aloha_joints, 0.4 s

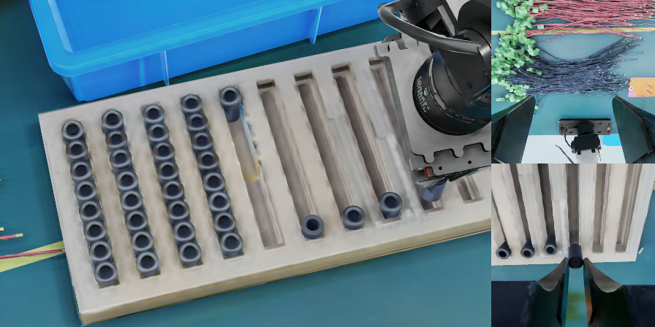R joints 12 87 56 -39 7 16, 295 -252 71, 36 -6 -93, -10 -99 2, 16. L joints 12 85 111 -87 6 10, 276 344 317, 50 -1 -87, -1 -100 0, 87. Camera -57 18 821, 46 -16 -87, -32 -95 1
[0.202, 1.479, 1.934, -1.511, 0.109, 0.180, 1.00, 0.205, 1.517, 0.984, -0.687, 0.130, 0.277, 0.18]

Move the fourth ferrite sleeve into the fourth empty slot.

[0.202, 1.479, 1.934, -1.511, 0.109, 0.180, 1.00, 0.187, 1.469, 0.923, -0.615, 0.090, 0.244, 0.01]
